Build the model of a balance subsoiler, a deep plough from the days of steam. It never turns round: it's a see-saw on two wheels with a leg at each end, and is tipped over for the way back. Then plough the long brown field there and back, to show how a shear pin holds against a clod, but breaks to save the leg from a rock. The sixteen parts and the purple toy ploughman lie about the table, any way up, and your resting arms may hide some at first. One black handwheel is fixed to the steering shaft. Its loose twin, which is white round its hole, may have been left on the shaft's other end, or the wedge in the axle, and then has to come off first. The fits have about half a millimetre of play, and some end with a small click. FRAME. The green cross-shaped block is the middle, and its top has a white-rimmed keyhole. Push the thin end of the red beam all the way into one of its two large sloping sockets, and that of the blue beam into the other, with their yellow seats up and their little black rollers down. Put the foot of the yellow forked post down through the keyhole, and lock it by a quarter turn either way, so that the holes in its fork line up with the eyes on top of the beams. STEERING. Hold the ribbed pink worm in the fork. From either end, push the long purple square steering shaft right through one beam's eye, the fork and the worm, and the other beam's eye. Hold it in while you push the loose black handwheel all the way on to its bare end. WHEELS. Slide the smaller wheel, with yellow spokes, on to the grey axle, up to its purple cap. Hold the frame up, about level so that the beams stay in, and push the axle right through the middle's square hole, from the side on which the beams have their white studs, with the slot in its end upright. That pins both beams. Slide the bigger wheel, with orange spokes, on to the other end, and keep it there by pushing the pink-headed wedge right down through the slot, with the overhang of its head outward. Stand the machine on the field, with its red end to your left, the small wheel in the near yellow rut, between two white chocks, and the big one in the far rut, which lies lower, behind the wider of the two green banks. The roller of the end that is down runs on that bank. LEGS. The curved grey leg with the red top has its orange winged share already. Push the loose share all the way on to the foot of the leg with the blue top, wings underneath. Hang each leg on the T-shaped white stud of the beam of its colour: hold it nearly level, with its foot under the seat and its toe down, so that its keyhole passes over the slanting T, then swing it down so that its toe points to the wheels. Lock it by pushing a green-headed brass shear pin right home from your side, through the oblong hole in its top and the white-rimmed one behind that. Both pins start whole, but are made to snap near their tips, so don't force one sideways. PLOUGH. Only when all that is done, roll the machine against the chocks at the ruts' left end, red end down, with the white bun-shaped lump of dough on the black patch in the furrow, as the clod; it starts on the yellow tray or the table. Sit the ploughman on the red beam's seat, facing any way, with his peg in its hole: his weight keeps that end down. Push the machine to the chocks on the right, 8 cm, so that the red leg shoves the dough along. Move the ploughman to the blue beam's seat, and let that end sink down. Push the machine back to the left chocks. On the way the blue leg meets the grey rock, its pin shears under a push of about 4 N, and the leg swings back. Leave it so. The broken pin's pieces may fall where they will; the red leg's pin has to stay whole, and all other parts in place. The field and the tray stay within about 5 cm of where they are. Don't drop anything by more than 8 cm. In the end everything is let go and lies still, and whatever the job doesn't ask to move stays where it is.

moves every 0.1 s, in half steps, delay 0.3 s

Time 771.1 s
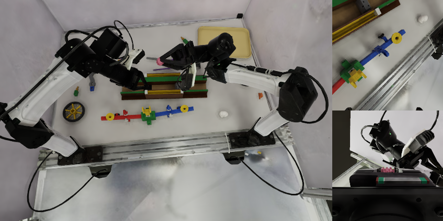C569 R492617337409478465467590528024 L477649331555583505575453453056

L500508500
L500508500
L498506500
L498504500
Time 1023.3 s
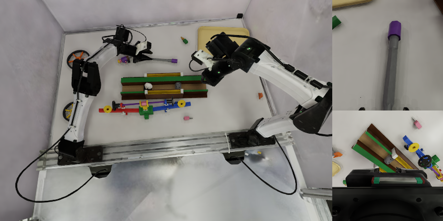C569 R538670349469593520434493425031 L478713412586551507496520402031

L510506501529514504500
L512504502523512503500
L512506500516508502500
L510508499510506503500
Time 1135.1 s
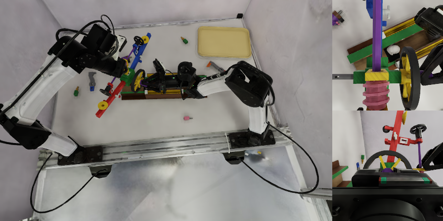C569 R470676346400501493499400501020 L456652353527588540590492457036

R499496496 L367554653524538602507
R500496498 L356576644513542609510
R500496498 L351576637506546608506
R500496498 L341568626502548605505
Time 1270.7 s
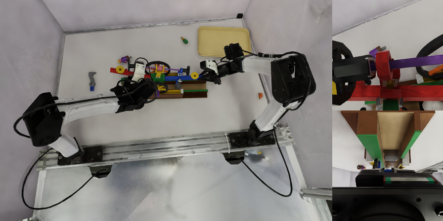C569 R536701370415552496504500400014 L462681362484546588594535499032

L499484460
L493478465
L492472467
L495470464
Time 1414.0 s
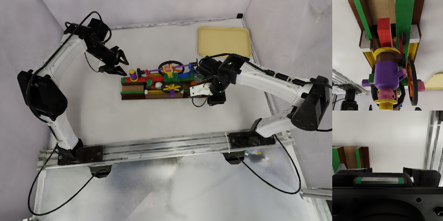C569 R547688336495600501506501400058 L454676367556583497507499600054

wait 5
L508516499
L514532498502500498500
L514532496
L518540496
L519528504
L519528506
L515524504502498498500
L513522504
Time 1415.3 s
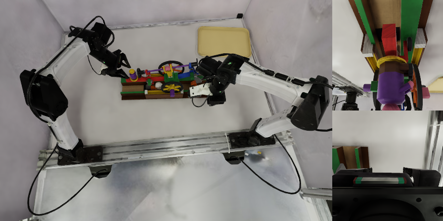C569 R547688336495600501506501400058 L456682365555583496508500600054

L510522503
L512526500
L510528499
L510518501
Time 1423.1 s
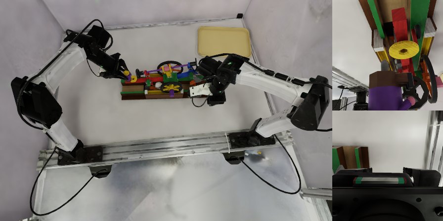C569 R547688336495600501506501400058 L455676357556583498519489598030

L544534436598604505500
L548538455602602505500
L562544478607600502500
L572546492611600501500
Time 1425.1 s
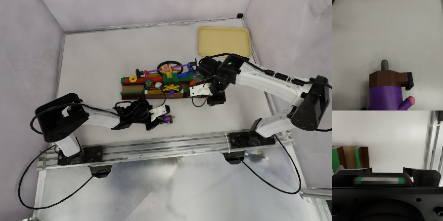C569 R547688336495600501506501400058 L497716321576564513520497402030

L522490517515496492500
L520492517515496492500
L520492515513496492500
L518488514511498492500
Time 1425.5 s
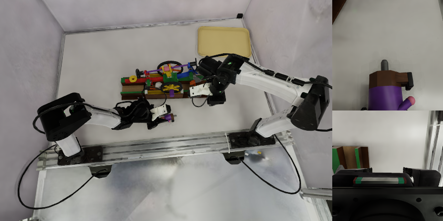C569 R547688336495600501506501400058 L499714322578560515519501402030

L516482512507498493500
L513482510505500493500
L509486507
L509488505
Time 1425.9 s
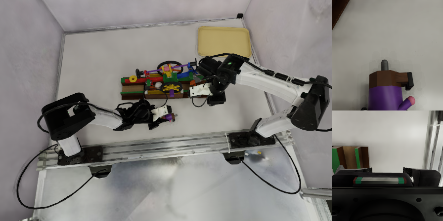C569 R547688336495600501506501400058 L500715323578559519520504402030

L504494501
hold
hold
hold
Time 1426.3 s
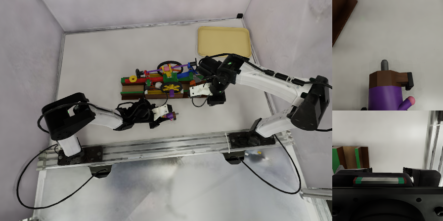C569 R547688336495600501506501400058 L501713324580557520520506402030

hold
L498508500496500501500
L496512503494498499500
L496520503
L498524500
L498520498
L498516498
L498514498
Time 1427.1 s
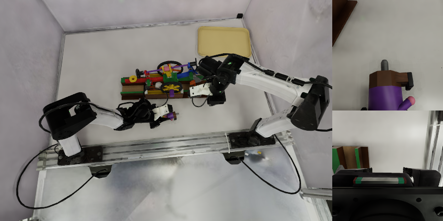C569 R547688336495600501506501400058 L501714324580557520520506402030

L498514498
L498518498
L495516495498500500500
L497514492
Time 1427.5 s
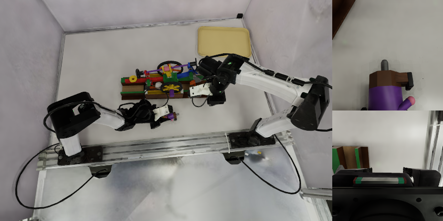C569 R547688336495600501506501400058 L502717324580556520520506402030

L495512493
L494510497
L492512497
L491512495
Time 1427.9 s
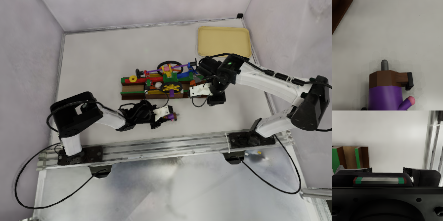C569 R547688336495600501506501400058 L502718324580556520520506402030

L491512495
L491512495
L489512495
L491510495
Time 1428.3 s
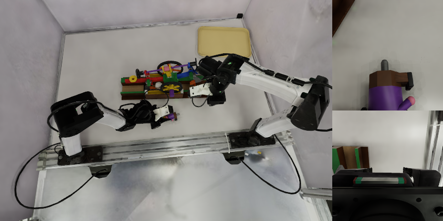C569 R547688336495600501506501400058 L502717324581556520520507402030

L494506497
hold
hold
hold
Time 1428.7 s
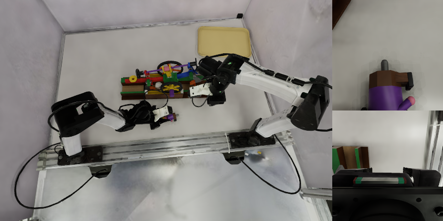C569 R547688336495600501506501400058 L501719324580556520520506402030

hold
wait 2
L498502500500500502515
L498502500500500502515
L498504498500500502512
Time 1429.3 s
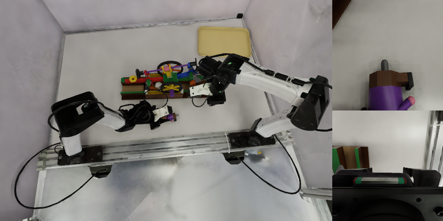C569 R547688336495600501506501400058 L501719324580556520520505402030

L496508497
L496508497
L494508497
L494508499499500504509
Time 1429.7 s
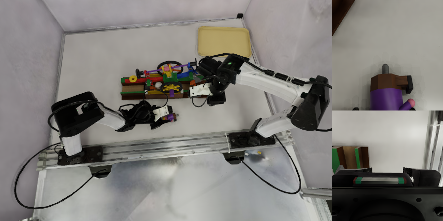C569 R547688336495600501506501400058 L502718324581555520520506402044

L496508499499500504509
L496508499499500504506
L496508499
L496506499
L498504498
L477480497
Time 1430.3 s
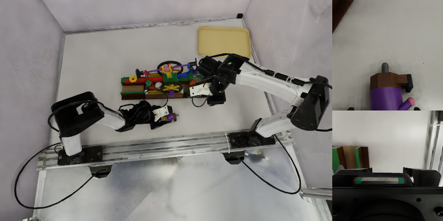C569 R547688336495600501506501400058 L502718324581556520520506402052

L455456496498500498500
R466500501499498496500 L415432497496504497500
R432500501499496490500 L393408502497508492500
R388512495499492480500 L369426528496518482500
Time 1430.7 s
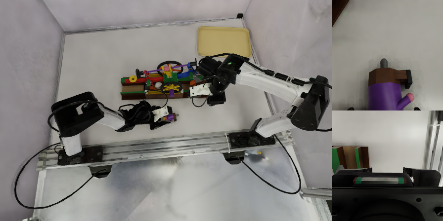C569 R547688336495600501506501400058 L499719322579558519520505402052

R362522482501488474500 L354460538493532477500
R359542460502486467500 L359486533494538469500
R368556449505488463500 L375488513497544460500
R385566439509488464500 L415476481502544457500
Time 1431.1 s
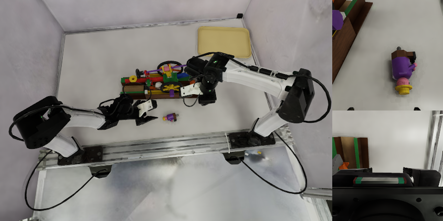C569 R532690336502600498510498401058 L480705330583551520522503402052

R398570435512490466500 L441468470507540459500
R433556452510492472500 L477474465506532471500
R456540476509496479500 L498484468506526483500
R485528496506500485500 L508494473505520491500
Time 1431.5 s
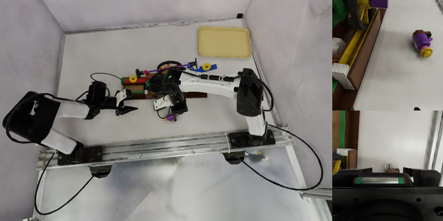C569 R509702327518598500519497402058 L461704336592539512513499401052

R501520504507502489500 L508498481501514494500
R508510501505500493500 L506500483499510496500
R508504501505500495500 L506502485497508496500
R508502501503498496500 L504502485497508496500
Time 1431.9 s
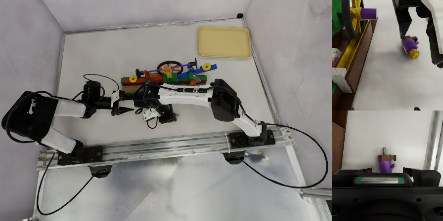C569 R502710324525597502521497402058 L459702335594533507507502400052

R508500499503498496500 L504502485496508497500
R508500499 L504502487497508496500
R508502499 L503502490497506496500
R508502499 L503500494
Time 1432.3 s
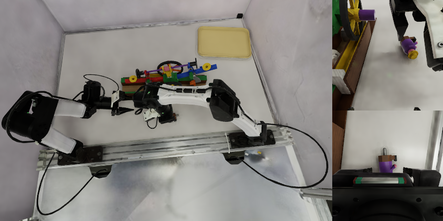C569 R502710324525597503520497402058 L460702334594532506506502400052

R506502497
R506500497
R503500496
R503500496
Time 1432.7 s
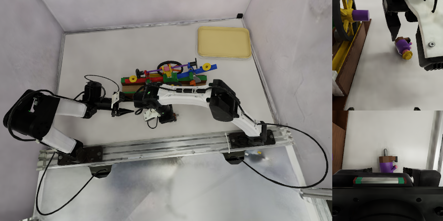C569 R503711324526597504521498402058 L460702332595531503503500400052

R501500496
hold
hold
hold
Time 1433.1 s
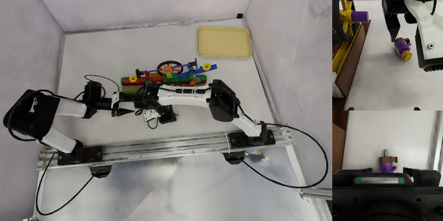C569 R503711324526596505521499402058 L460702332595531503503501400052

hold
hold
hold
R501504508500498502500
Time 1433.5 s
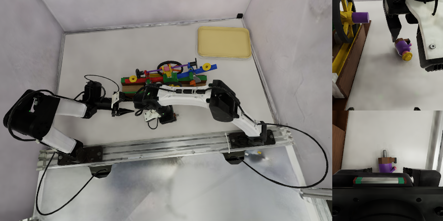C569 R503711324527596504521499402058 L460702333595531503503502400052

R506510515499494504500
R508522517499492504500
R508530517499492506500
R496514519502492512500
R490508517502492514500
R486502518502492514500
R484494518502494514500
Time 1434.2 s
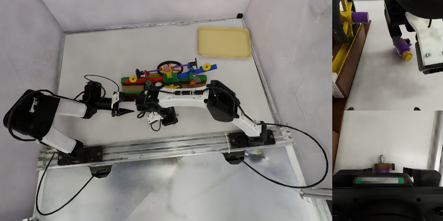C569 R507716323531595504523496403058 L460702332595531503503501400052

R488494516502494514500
R490494513502494512500
R492492513501494510500
R487490512503496510500
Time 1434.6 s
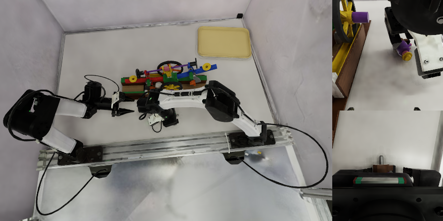C569 R507719323530595504526496403058 L460702332595531503503501400052

R489494510503498510500
R489498508503500508500
R491498507503500508500
R491496507503500508500
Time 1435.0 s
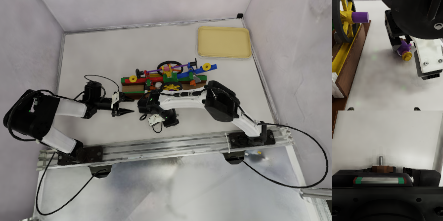C569 R507721323530595505526496404058 L460702332595531503503501400052

R491496507503500508500
R491496507501500508500
R491496507501500508500
R491496507501500508500
R491496507501500508500
R491496507501500508500
R491496507501500506500
R491496505
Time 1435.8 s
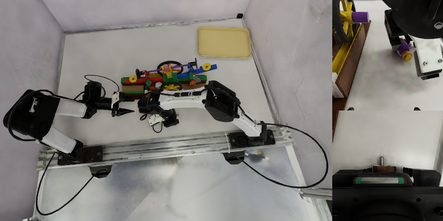C569 R507721324530595505527497404058 L460702332595531503503501400052

R492496503
R494496501
R496496501
R496496501
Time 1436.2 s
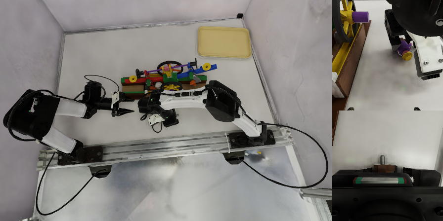C569 R507721324528596506527498404058 L460702333595531503503501400052

R496496501
R491490495498500502494
R487484490498500502494
R491488493498500502488
R500494500500500500491
R510502501499500496494
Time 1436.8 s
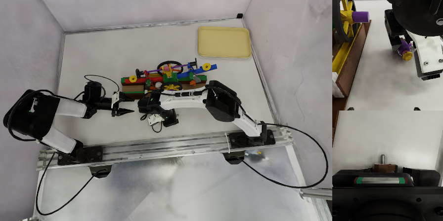C569 R506721324527596506527499404054 L460702333595531503503501400052

R512502500499500494488
R514500498497500494494
R516500496499500494489
R516500496499500494491
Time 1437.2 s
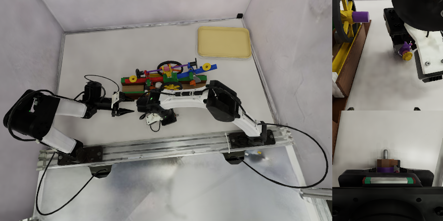C569 R504720324524597507527500404043 L460702333595531503503501400052

R516500496499500494494
R516500498499500494494
R516500498499500494504
R514500498499500494500
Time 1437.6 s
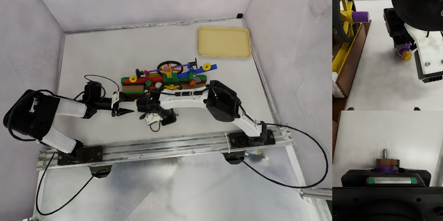C569 R504720324524597507527500404039 L460702333595531503503501400052

R512500498
R510500499
R510500499
R510500499
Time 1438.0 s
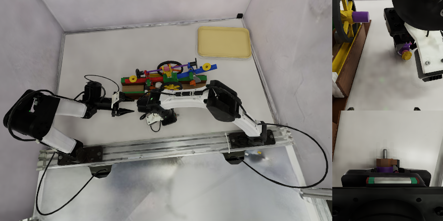C569 R504720324525597506527500404039 L460702333595531503503501400052

R508500499
R506500499
hold
hold
hold
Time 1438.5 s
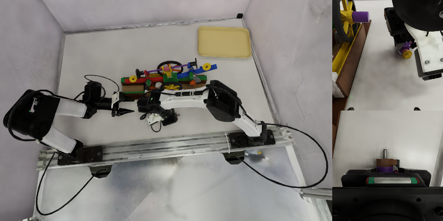C569 R505720324526596506527499404039 L460702333595531503503501400052

R496500501
R496500501
R496500501
R496502503
R496502503
R496500503
R496500501
R496500501
R496500501
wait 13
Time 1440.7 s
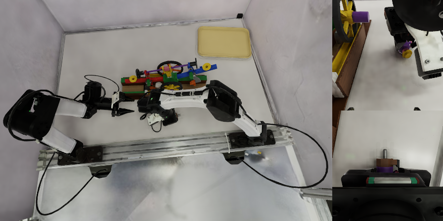C569 R506720324527596506527499404039 L460702333595531503503501400052

R510480501496502501500
R518460502492502501500
R532426510487508512500
R543394516483514524500
R567358533477522541500
R582336543475524552500
R595342546473524558500 L526488515507494505495
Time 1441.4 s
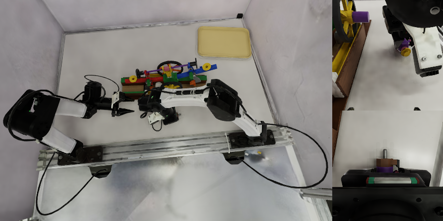C569 R508718325527596503525497403039 L460702333595531503503501400052

R597356544476520562500 L553474531513488510495
R600374535479518567500 L594460538524478515490
R599382531484516575500 L620440551534466516490
R580386552496512591500 L634424553535452507490
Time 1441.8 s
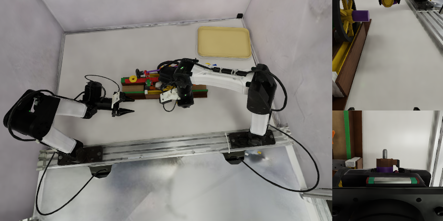C569 R524691337499600493507493400039 L462703332594534503503500400048

R555386577508510604500 L636414552534440497490
R528394605526506605500 L631394557529430478490
R502402623540500604500 L627374562527424464490
R455438603540492587500 L627372574521420445490
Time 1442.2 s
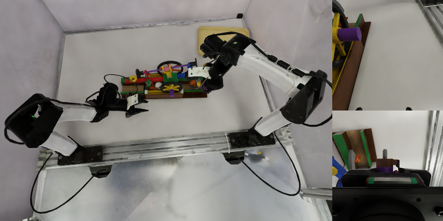C569 R541676346470595493493490401039 L480699331590541512507512401036

R418464580536486574500 L626378580513420434490
R408478549531482554500 L608416584509424428490
R416484535528486541500 L586444581506430427490
R435478525522488531500 L556452569505442431492
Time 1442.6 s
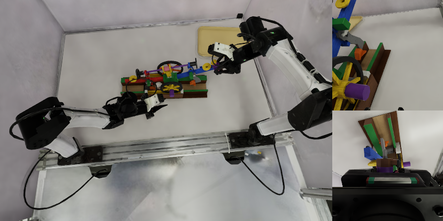C569 R548668364436576510483499402039 L504687334587528541536521409020

R450474515518490526500 L537450554503452433494
R461474507513490522500 L517434538505466445495
R464476503509490521500 L508426527506476455495
R466478501509490521500 L498436518506484467500
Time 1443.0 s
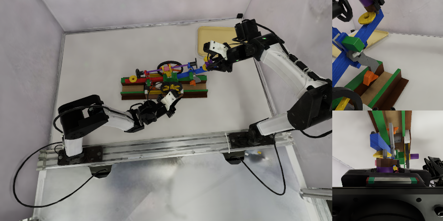C569 R542669368430570514485505401039 L516689341578513561559513421009

R466478501509490521500 L498450512505490475500
R468478500509490519500 L501456510505492479500
R472476500508490517500 L503460508506494481500
R480476503508494513500 L505466505506496483500
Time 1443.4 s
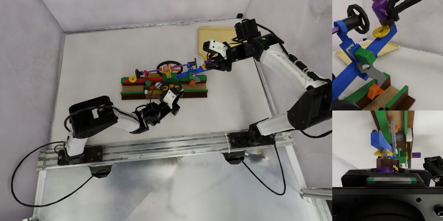C569 R541669369429569515484506401039 L517686344573503568568505427000

R490484503505496507500 L502480502503498490500
R499492504 L502496500
hold
R504500501 L502504498
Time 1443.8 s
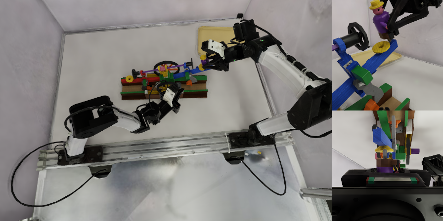C569 R536667369423563514488508401039 L518680345571495570571501429000

R504500501 L502506500
R504500501 L502504500
R504500501 L500504500
R504500501
R504500501
R504500501
R504498503
R503498504 L500504500
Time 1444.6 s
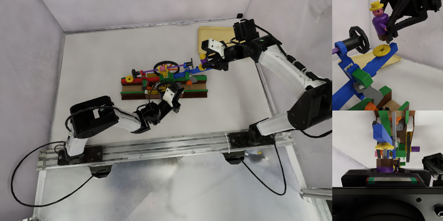C569 R536666369423562513489507401039 L518680345571494571571500429000

R503498506
R503496506
R501496506
R503498506
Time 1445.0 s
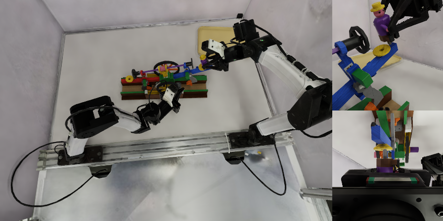C569 R536667368423563513489506401039 L518680345571494571571500429000

R503500504
hold
hold
hold
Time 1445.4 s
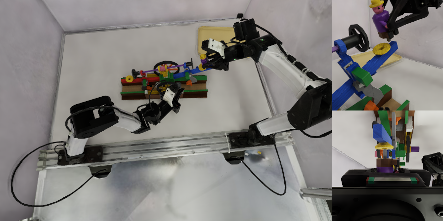C569 R536666369423563513489507401039 L518681345571495571571500429000

R496488501
R494476501
R486472504504500501500
R481480507504500503500
R478504501
R477514495496500501500
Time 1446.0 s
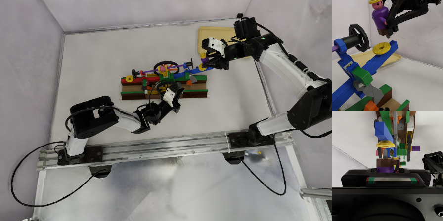C569 R536664370423563515489509401039 L518681345571495571571501429000

R477518495
R481526494492502499500
R485526494492502499500
R483528494492502499500
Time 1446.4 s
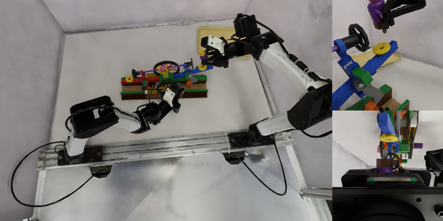C569 R535662370423562516489511401039 L518681345571495571571501429000

R481530494492500501500
R481528494494500501500
R485526494494500501500
R489524493494502501500
